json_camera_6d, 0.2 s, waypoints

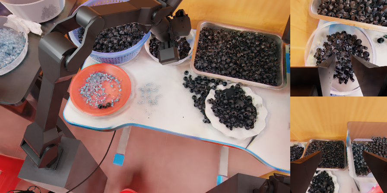R 396 -152 556, 18 -39 90, 98 18 -12, 86. L 90 -183 833, 37 16 91, 11 97 -21, 30. Camera 712, 0 -48 -88
{"right": {"position": [0.396, -0.152, 0.556], "rotation": [0.114, -0.904, -0.411, 0.977, 0.177, -0.118], "gripper": 0.086}, "left": {"position": [0.090, -0.183, 0.833], "rotation": [0.922, -0.177, -0.343, 0.108, 0.971, -0.213], "gripper": 0.030}}

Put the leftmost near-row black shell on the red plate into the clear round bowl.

{"right": {"position": [0.396, -0.152, 0.556], "rotation": [0.114, -0.904, -0.413, 0.977, 0.177, -0.119], "gripper": 0.086}, "left": {"position": [0.096, -0.176, 0.785], "rotation": [0.903, -0.255, -0.345, 0.189, 0.958, -0.214], "gripper": 0.030}}
